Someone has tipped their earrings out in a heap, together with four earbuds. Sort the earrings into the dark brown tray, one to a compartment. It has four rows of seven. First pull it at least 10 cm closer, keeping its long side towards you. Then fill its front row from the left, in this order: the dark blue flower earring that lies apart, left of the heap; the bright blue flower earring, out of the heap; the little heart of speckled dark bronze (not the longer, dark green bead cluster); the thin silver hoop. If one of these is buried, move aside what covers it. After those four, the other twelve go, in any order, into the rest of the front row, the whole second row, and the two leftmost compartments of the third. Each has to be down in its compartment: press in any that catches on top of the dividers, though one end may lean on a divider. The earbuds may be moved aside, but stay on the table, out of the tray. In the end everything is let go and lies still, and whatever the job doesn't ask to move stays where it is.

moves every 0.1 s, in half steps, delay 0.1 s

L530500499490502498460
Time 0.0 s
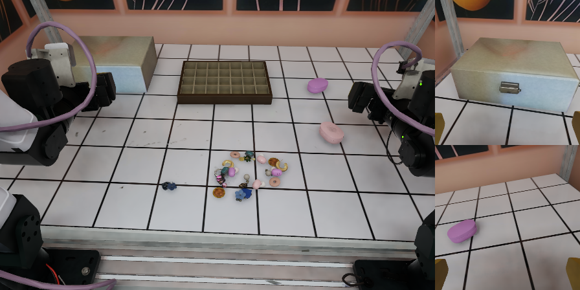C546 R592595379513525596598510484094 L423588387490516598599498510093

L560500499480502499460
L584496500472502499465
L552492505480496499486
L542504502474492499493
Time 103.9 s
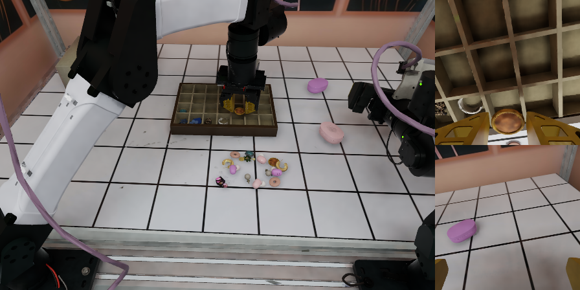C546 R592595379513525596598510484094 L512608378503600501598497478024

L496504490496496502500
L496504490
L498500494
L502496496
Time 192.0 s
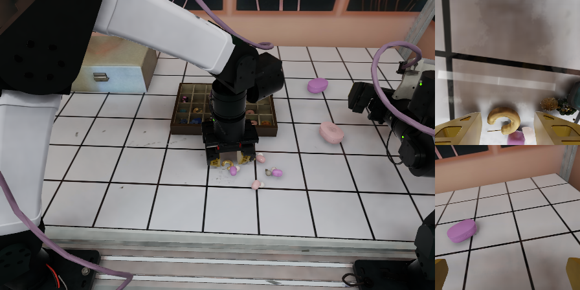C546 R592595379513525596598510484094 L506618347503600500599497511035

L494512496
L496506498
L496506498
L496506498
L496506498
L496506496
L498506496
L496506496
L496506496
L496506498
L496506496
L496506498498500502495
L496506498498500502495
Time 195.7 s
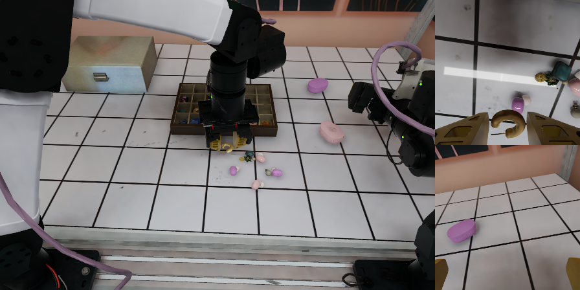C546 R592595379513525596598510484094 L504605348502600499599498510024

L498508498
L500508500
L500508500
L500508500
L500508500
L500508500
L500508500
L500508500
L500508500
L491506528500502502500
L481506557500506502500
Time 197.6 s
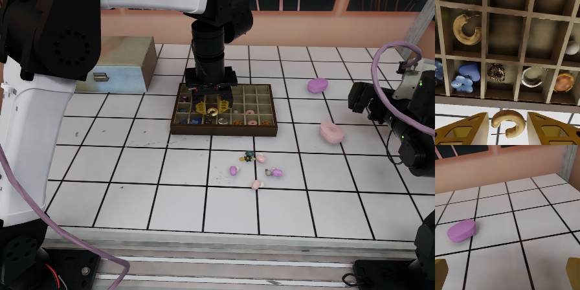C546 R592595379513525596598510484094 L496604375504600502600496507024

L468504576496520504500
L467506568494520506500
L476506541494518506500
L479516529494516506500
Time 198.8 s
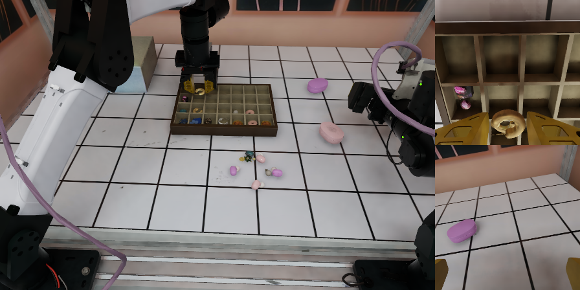C546 R592595379513525596598510484094 L488608398503600501600497496024

L496528498496506502500
L498528498496506502500
L498526500496506502500
L500520504
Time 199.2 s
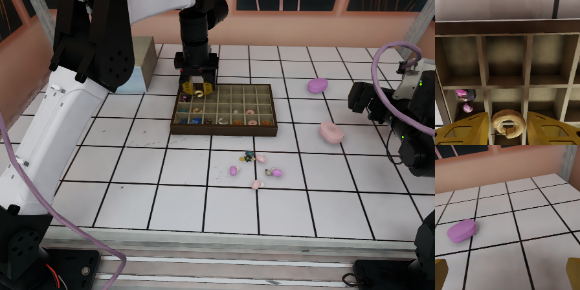C546 R592595379513525596598510484094 L488609397502600500600498495024

L500520504
L500520504
L500520504
L502518504
L502512504
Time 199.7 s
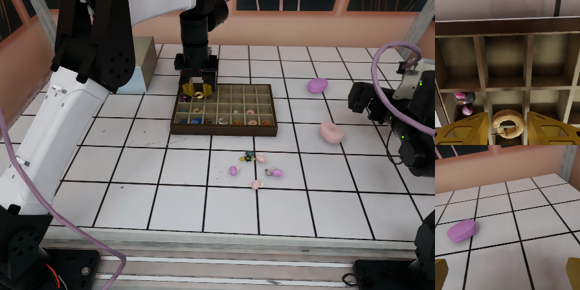C546 R592595379513525596598510484094 L487611397501600499600499494024

L502502506
L502498506
L502498506
L502498506
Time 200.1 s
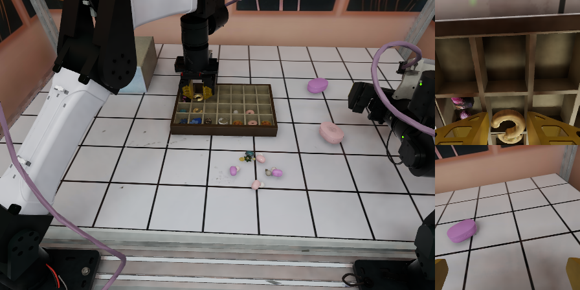C546 R592595379513525596598510484094 L487612397501600498600499493024

L502498504
L502498504
L502498504
L502498504
L502498504
L502498504
L502498504
L502498504
hold
L500498496
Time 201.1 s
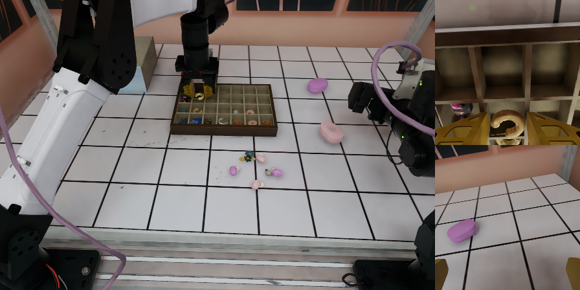C546 R592595379513525596598510484094 L488612398502600500600498493024

L498498494
L498498494
L498498494498500502514
L496496496498500502514
L496496496498500502509
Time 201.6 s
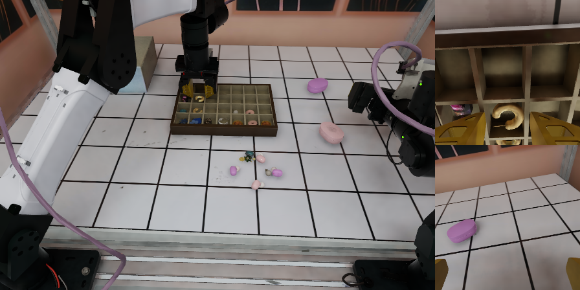C546 R592595379513525596598510484094 L488612399502600500600498493033

L496498494
L494474490498500502500
L492446490500500500500
L510440467500488500500
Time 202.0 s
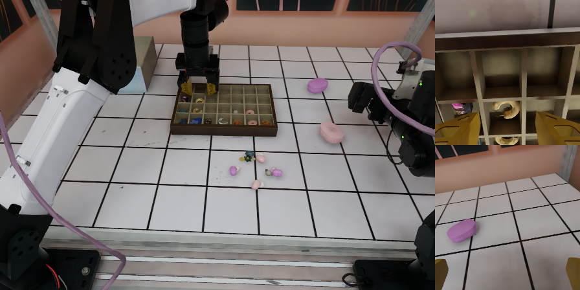C546 R592595379513525596598510484094 L488609399503600502600497493038

L527448443498476502500
L534456426494470502500
L548454414496468502500
L554452413498464500500
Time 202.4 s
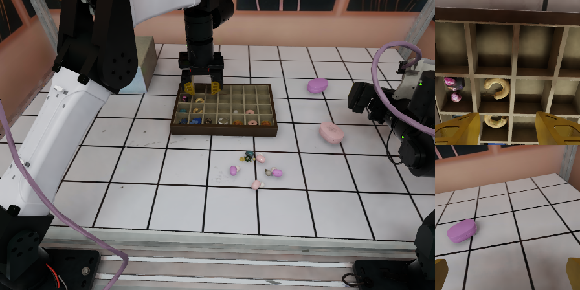C546 R592595379513525596598510484094 L492607394502600500600498502038

L548458416500462500500
L548462420502458500500
L550466421504456498500
L555466429508456496500
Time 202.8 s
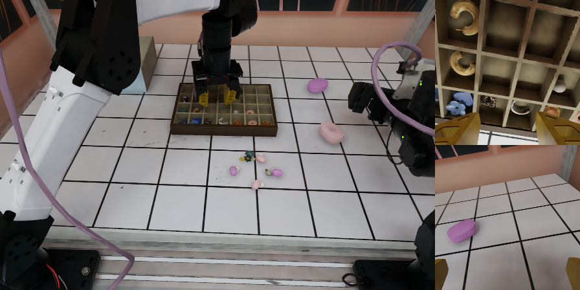C546 R592595379513525596598510484094 L500606381499600496598501518038

L557466429508456496500
L559466431510456494500
L555468431510456494500
L553470427508456494500
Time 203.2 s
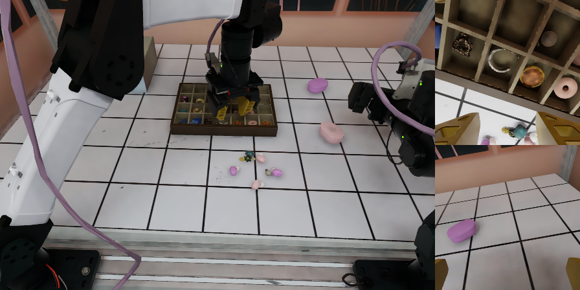C546 R592595379513525596598510484094 L509605369499600497593502536038

L555468429508456494500
L553468433508458494500
L536470452508468494500
L528476461506470494500
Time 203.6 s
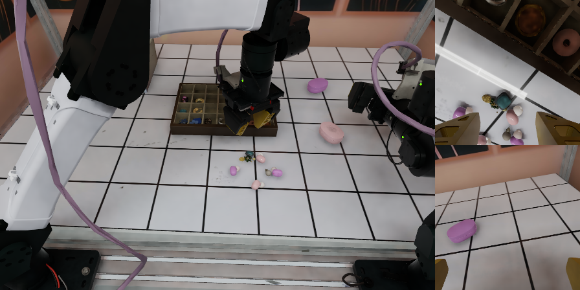C546 R592595379513525596598510484094 L518605357499600498585502553038

L520484467506470494500
L520488467506472494500
L520488467506476494500
L523482469506482494500
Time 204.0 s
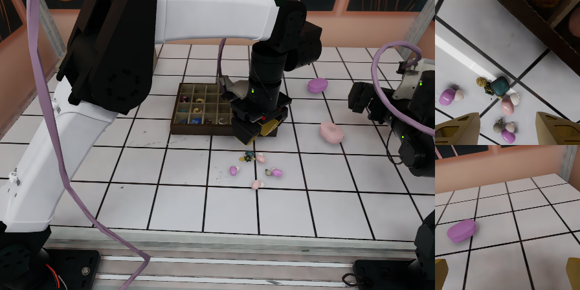C546 R592595379513525596598510484094 L520607354499600498578502562038

L519480475506484494500
L513480479506486494500
L507486484504490494500
L503492486504494496500
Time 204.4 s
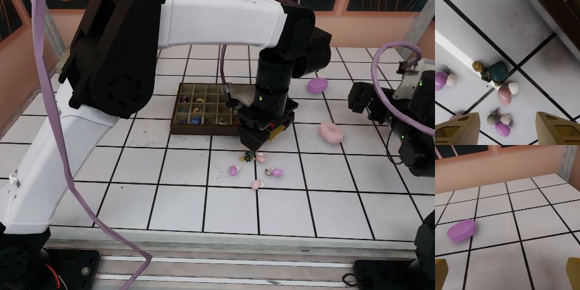C546 R592595379513525596598510484094 L523608351500600499574501568038

L504492490504498496500
L506486490504500494500
L504484490504500494500
L501482488
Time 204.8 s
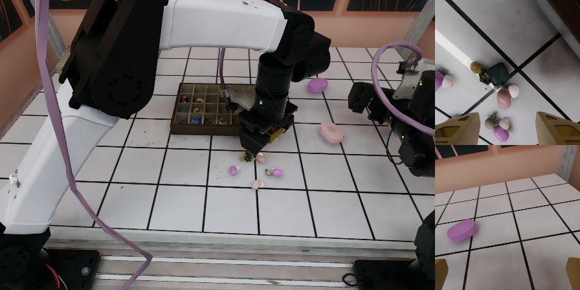C546 R592595379513525596598510484094 L523610351500600499572501569038

L502478490
L504474490504500496500
L504474490504500496500
L504476490
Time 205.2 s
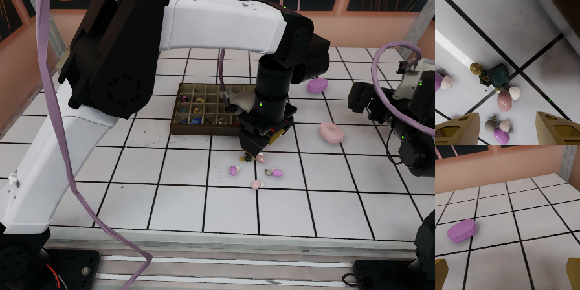C546 R592595379513525596598510484094 L523610351500600499572501569038

L502480494
L500490498
hold
L496508502
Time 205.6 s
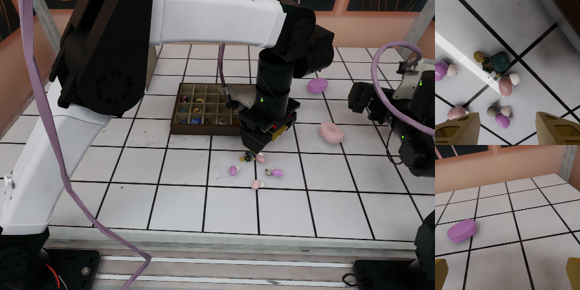C546 R592595379513525596598510484094 L524607350502600500572498569038

L498506502
L498506502
L498504502
L498504502
L498504502
L498504502
L498504502
L498504502
L498524506500496500495
L498544510500492500495
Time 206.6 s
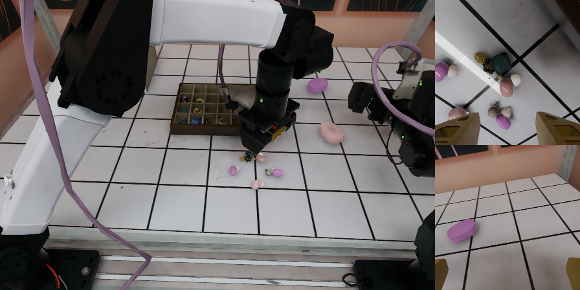C546 R592595379513525596598510484094 L524607350502600500572498569037

L500550508500492500500
L504548508500494498500
L506536508
L504526506
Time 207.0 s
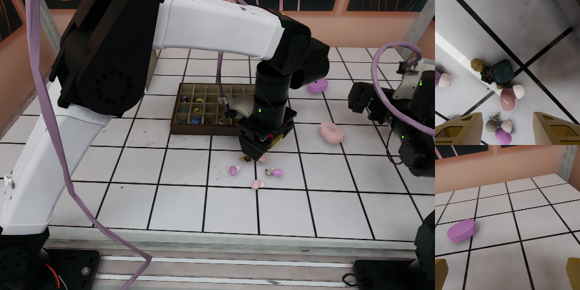C546 R592595379513525596598510484094 L523612350502600501571498570034

L502520506
L500518504
L498526504
L496534502
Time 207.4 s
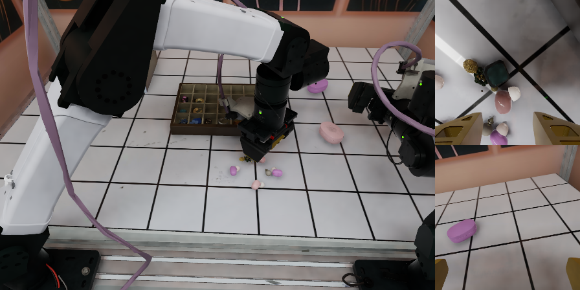C546 R592595379513525596598510484094 L524613350504600502571496571034

L496542502
L494544500
L496540502
L498536502
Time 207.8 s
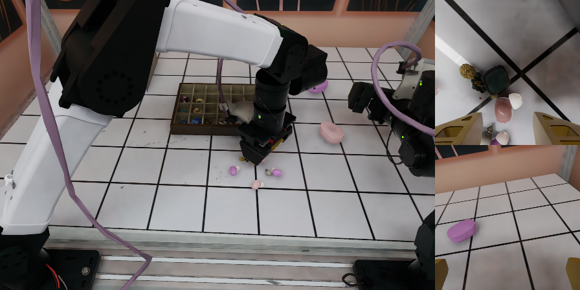C546 R592595379513525596598510484094 L524616350504600501571496571034

L498528504
L496526502
L494524502498498504495
L494524500498498504495
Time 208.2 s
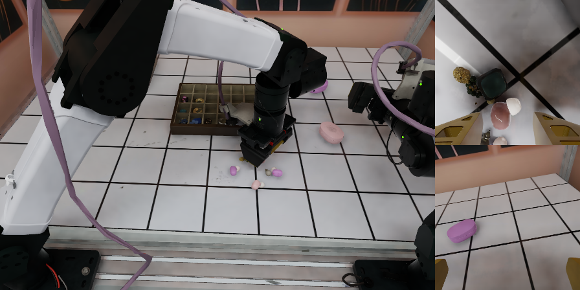C546 R592595379513525596598510484094 L525617350504600502571496571033

L494522500496498504495
L494520500496498504495
L496516500498498504495
L496510502498498502495
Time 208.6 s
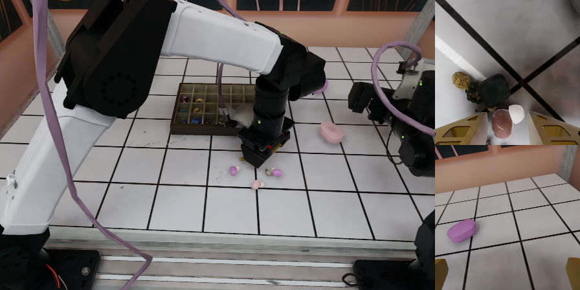C546 R592595379513525596598510484094 L524619350503600501570497571025

L498508502498500502495
L498508502500500502495
L500508502500500502495
L500508502500500502495
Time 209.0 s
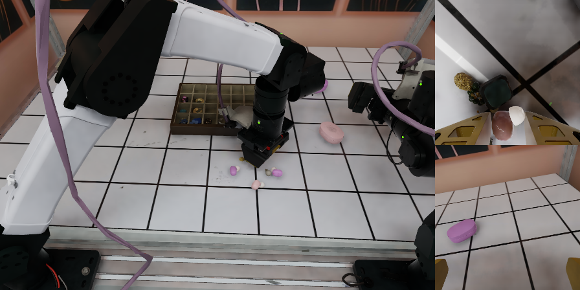C546 R592595379513525596598510484094 L524619350503600501570497571021

L500490502500500502495
L500470502500500502509
L498432502
L494394498
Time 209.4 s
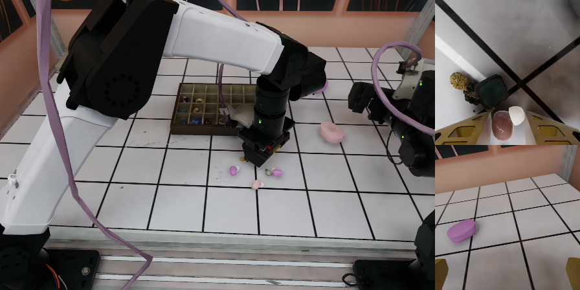C546 R592595379513525596598510484094 L525618351503600501570497571021

L490404494
L483432489
L475460483496500506500
L479464487496500504500
